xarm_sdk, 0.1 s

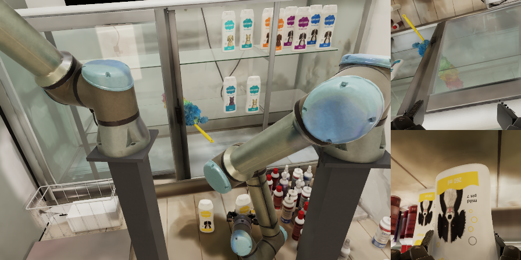R 268 -69 125, 89 -7 -45, 7 100 -1, 67. L 374 364 1096, 46 0 -89, 1 100 1, 88. Camera -566 2 1048, 86 14 -48, 12 -99 -6
right.set_servo_cartesian([267.6, -68.9, 125.3, -179.2, 63.0, 176.6])
right.set_gripper_position(648)
left.set_servo_cartesian([374.3, 363.9, 1096.0, 179.6, 27.2, 179.5])
left.set_gripper_position(850)

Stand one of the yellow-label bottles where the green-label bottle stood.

right.set_servo_cartesian([268.4, -67.6, 139.4, -179.7, 63.2, 176.2])
right.set_gripper_position(566)
